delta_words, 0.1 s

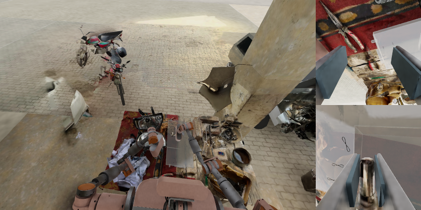R 226 1175 712, 2 94 35, -5 35 -94, 16. L 53 1036 453, 24 96 -12, 43 1 90, 51. Camera 1250, 2 72 69, 100 -3 0

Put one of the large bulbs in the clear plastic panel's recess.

R right 1 down 17 away 2 cw 1 close 4 L right 0 close 1
